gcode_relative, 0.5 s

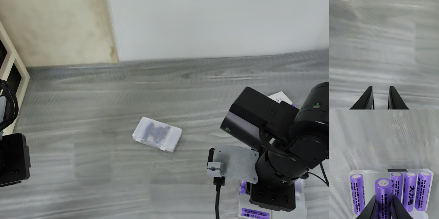R 143 -126 44, 8 8 -99, 97 -25 6, 14. L 179 280 122, 41 6 -91, 17 -99 1, 17. Camera -59 37 551, 62 -2 -79, -6 -100 -2

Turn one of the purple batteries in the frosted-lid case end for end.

T1 G91 G1 X14.4 Y32.3 Z6.1 A0.0 B-1.2 C8.5 S8.7
T2 G91 G1 X0.0 Y0.0 Z0.0 A0.0 B0.0 C0.0 S18.0
